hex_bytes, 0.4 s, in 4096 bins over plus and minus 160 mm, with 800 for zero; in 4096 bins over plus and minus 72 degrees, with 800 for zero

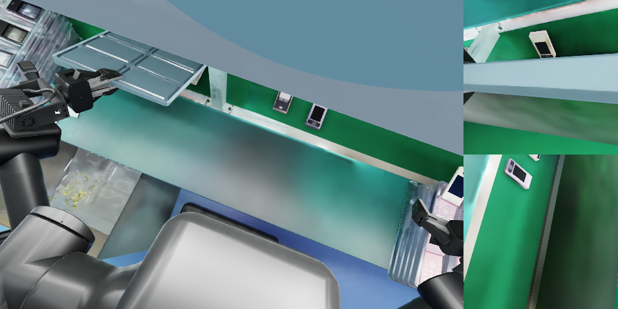R 470 588 26, 8 60 80, 99 0 -10, 107. L -294 584 324, 63 51 58, 23 -84 49, 16. Camera 850, 0 98 22, 100 0 0

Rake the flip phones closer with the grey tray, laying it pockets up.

8008008008008008000008D07AE7AE7CB86E836FFF
